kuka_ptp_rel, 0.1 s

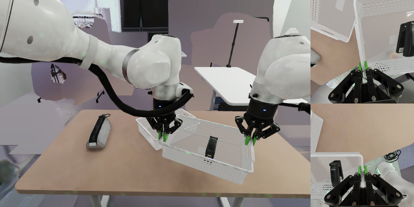R joints 20 -45 3 -155 3 109 48, 283 -286 176, 0 0 -100, -42 -91 0, 12. L joints -31 -10 -20 -126 -3 116 -21, 314 22 173, 0 0 -100, -42 -91 0, 12. Camera -155 61 545, 89 -2 -45, -2 -100 1

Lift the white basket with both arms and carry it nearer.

R: PTP_REL {A1 0.38, A2 2.16, A3 -1.73, A4 1.05, A5 -1.24, A6 1.12, A7 -4.52}
R: GRIP(0.2)
L: PTP_REL {A1 -0.21, A2 -0.09, A3 -1.09, A4 -0.26, A5 -0.22, A6 0.27, A7 -5.43}
L: GRIP(0.4)
